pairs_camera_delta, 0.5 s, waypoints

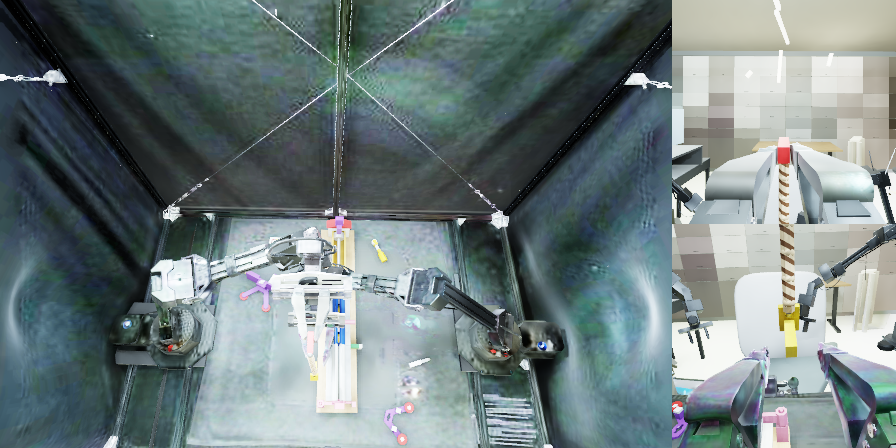R -52 325 950, 0 81 -58, -100 -2 -2, 36. L -44 192 650, 0 70 -72, -100 -2 -2, 9. Camera 1216, 2 -45 -89

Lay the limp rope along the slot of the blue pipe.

R: position x=-1 y=+15 z=-4 rotation rx=-2.1 ry=+0.5 rz=-0.2 grip=+1 | L: position x=+0 y=+0 z=+0 grip=-9
